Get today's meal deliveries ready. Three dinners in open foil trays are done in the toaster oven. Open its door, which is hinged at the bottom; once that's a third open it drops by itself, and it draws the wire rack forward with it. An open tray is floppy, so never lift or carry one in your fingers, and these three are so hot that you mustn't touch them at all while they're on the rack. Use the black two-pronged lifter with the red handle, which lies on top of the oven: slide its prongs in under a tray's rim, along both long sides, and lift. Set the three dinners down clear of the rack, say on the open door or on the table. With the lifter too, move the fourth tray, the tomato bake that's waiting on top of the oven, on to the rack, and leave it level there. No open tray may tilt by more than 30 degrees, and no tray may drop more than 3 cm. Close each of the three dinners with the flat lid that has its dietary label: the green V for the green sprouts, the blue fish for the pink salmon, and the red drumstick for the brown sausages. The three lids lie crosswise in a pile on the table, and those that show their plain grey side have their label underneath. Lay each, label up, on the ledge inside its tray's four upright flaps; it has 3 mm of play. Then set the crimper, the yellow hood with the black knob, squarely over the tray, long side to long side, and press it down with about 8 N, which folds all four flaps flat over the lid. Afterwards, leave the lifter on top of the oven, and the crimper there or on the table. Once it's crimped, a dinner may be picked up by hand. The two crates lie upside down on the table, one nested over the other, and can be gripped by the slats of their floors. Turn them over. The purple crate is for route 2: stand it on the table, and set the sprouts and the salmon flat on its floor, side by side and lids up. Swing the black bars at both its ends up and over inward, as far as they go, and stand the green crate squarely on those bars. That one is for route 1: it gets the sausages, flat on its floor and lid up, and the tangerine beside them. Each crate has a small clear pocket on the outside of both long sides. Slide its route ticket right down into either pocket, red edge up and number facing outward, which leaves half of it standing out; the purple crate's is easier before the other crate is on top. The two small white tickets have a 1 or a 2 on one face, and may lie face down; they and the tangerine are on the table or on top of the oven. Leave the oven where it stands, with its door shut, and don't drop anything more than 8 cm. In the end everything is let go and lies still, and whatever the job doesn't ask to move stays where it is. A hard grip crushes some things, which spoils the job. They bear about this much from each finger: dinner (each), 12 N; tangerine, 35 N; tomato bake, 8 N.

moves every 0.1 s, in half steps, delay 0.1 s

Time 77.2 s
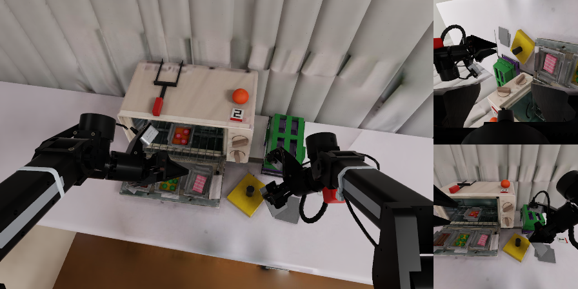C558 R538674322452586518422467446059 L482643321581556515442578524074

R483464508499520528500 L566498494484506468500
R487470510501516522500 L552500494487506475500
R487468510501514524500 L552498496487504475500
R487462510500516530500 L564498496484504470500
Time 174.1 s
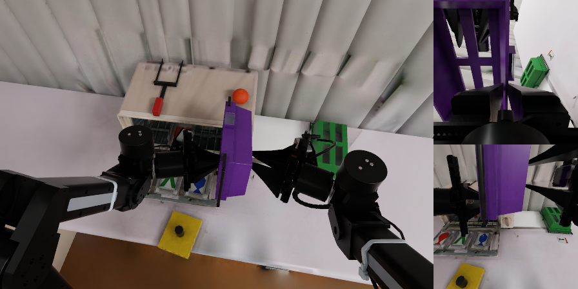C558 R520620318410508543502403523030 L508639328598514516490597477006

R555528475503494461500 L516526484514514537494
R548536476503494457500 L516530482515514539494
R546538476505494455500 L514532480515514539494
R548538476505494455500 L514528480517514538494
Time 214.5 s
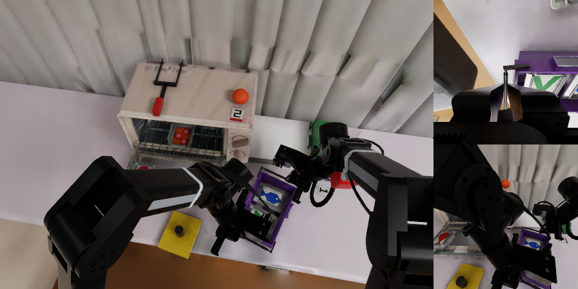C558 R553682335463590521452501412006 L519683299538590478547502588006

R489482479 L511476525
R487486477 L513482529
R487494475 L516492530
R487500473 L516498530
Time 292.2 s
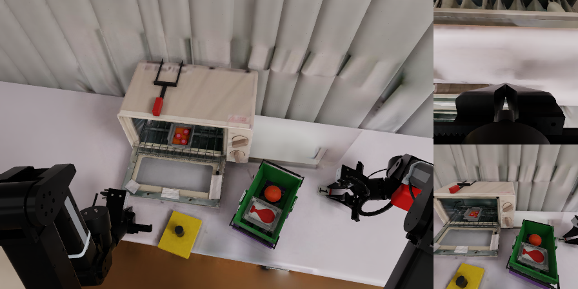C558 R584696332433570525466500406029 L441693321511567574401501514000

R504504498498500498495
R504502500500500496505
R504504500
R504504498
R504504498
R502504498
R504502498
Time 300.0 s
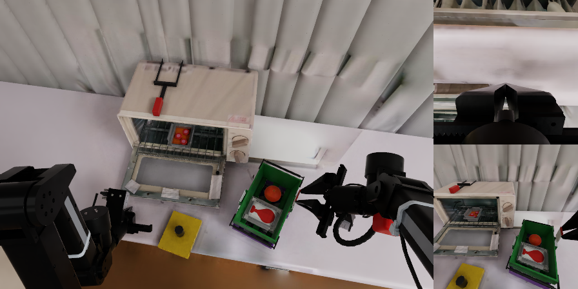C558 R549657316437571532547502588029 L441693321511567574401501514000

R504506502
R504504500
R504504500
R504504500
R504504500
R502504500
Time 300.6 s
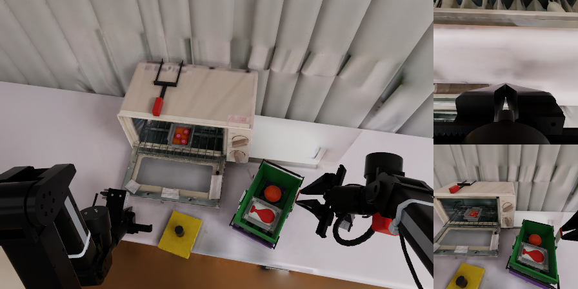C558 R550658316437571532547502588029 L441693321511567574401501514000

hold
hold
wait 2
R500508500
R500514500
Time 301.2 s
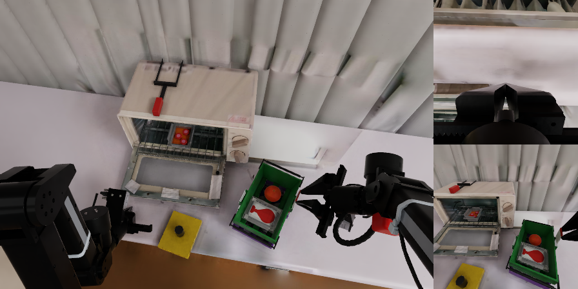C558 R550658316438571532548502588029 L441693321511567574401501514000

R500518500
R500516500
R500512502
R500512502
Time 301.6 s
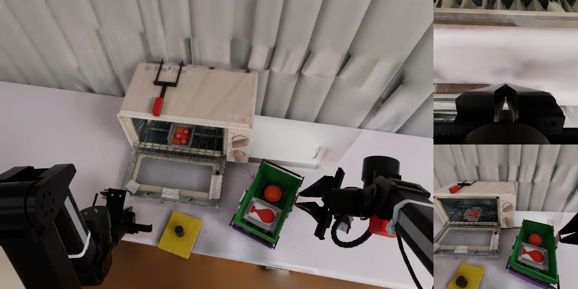C558 R550661316438571532548502588029 L441693321511567574401501514000

R500514500
R500516500
R500512500
R500506500
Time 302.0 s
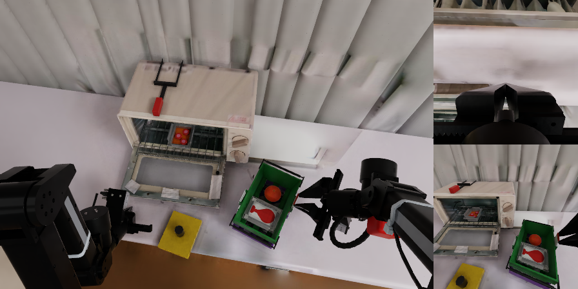C558 R550664317438571532547502588029 L441693321511567574401501514000

hold
hold
hold
R500502498498500500514
R498502498500500500512
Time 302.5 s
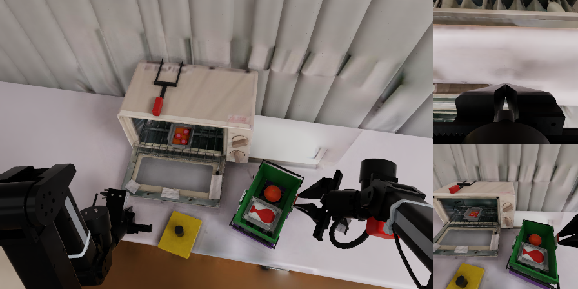C558 R550664317438571532548502588031 L441693321511567574401501514000

R498500498500500500507
hold
hold
hold
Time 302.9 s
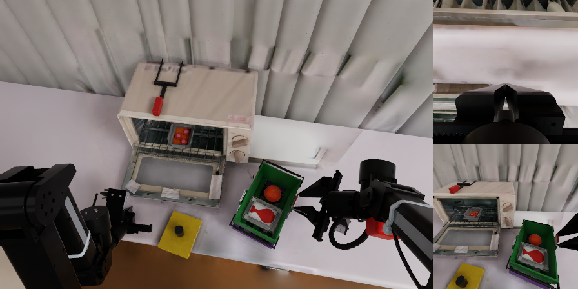C558 R550664316438571532547502588040 L441693321511567574401501514000

R506482499 L502506518
R514464496 L504512536
R534452494 L505510538
R549450488 L506504534
R541464487 L505502522
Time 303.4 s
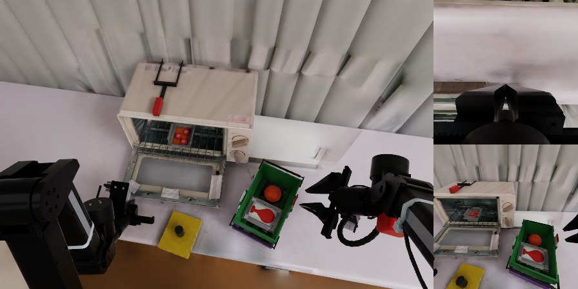C558 R554658316439572533548501588040 L442693327511566574401501514000

R545472487 L503482510
R555474489 L501458506
R559478489 L501452506
R547482488 L502438514
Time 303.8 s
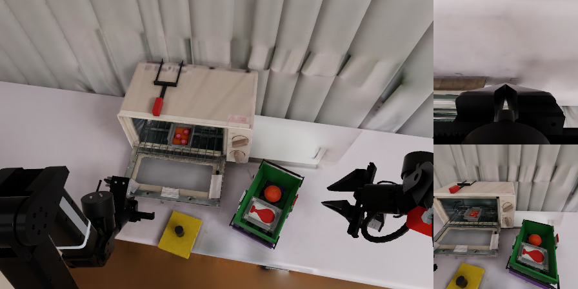C558 R565652315439572533549501587040 L442690327511569572401501514000

R543482489 L503424522
R525488493 L506418530
R507494495 L507416537
R498498498 L508416547506500499500
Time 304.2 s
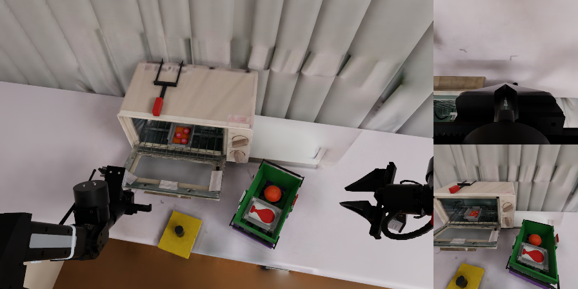C558 R572650314438572532548501588040 L443678329511569571401501514000

L508420551
L506428554
L506434554
L509442559
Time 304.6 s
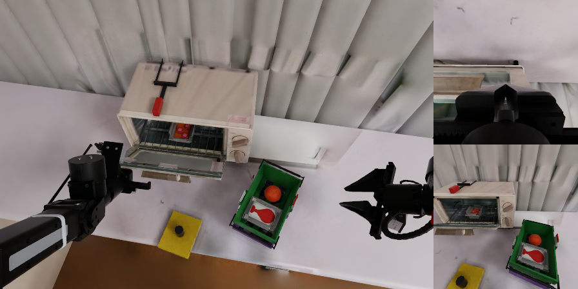C558 R572649313438572532547502588040 L444665338511568572401501514000

L510446563
L510454565
L509462561
L505476542
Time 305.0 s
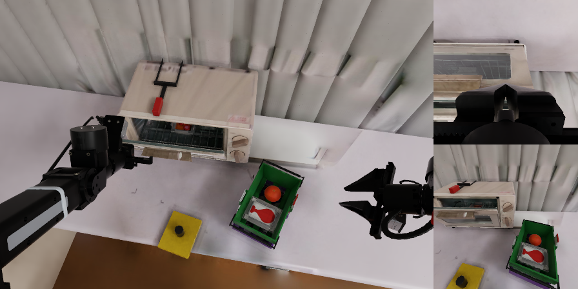C558 R572649313437571532547502588040 L445656350511568573401501514000

L504484534
L506488534
L505488526
L505490522
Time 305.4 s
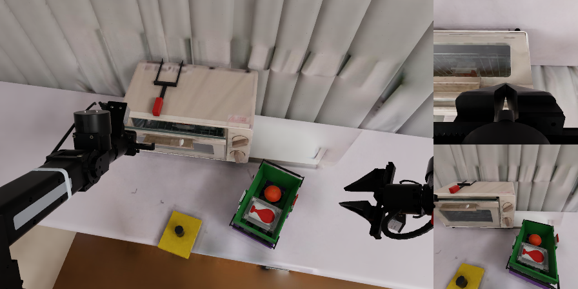C558 R572649313437571532547502588040 L446653356511568573401501514000

L503494522
L503492524
L502494516
L504496514
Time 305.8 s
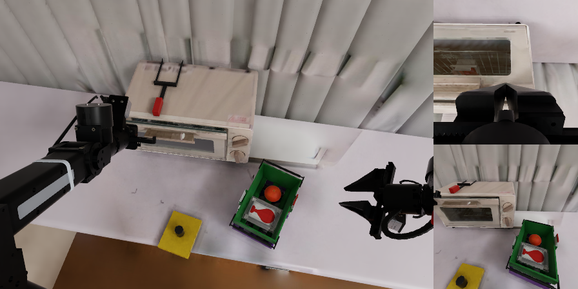C558 R572649313437571532547502588040 L447652360511568573401501514000

L504496516
L504494518
L502494518
L502498514
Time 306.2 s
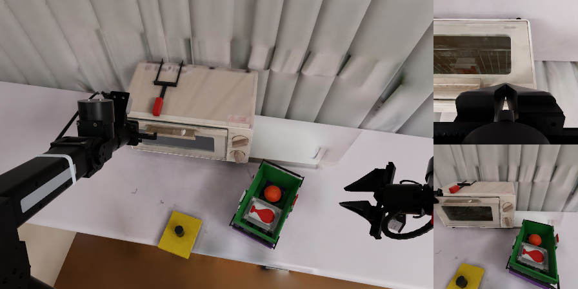C558 R572649313437571532547502588040 L447652362511567573401501514000

L503498508
L502498504
L500498504
L500498504
L500496504
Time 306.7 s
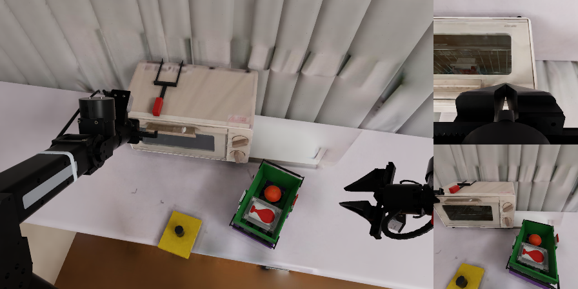C558 R572649313437571532547502588040 L447652363511568573401501514000

hold
hold
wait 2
L499488488
L497478474
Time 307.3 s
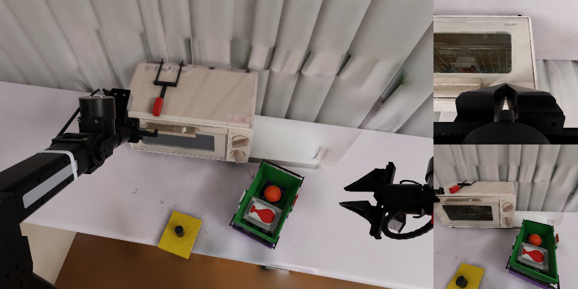C558 R572649313437571532547502588040 L447651363511568573401501514000

L495460454
L491452443
L490456447500500500540
L491466455498500500540
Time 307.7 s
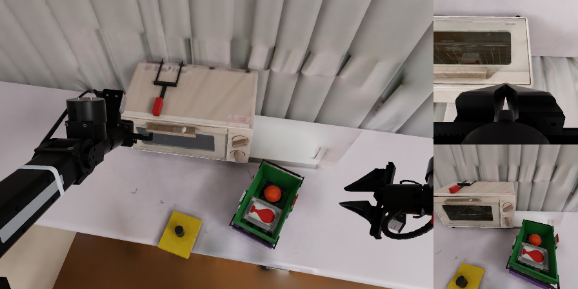C558 R572649313437571532547502588040 L446643355511567574401501514005

L497486472498500500529
L499498488498502500509
L500504496
hold
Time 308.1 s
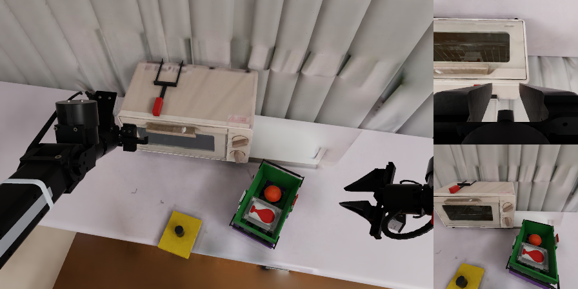C558 R572649313437571532547502588040 L445640351510567573401501513039

hold
hold
hold
hold
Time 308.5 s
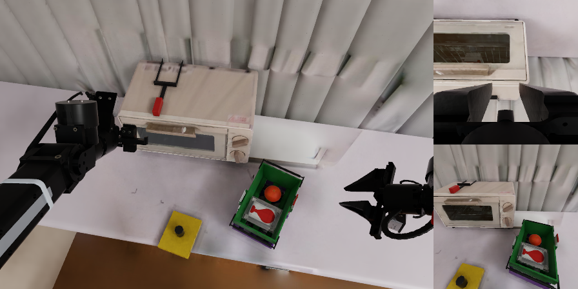C558 R572649313437571532547502588040 L445640351511567573401501514039

hold
hold
hold
hold
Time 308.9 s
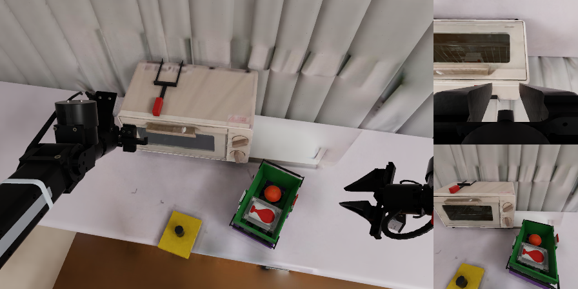C558 R572649313437571532547502588040 L445640351511567573401501514039

hold
hold
hold
hold
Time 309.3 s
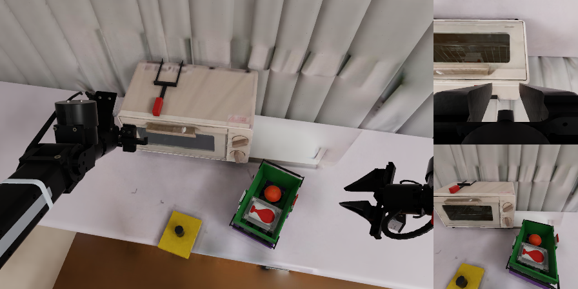C558 R572649313437571532547502588040 L445640351511567573401501514039

done
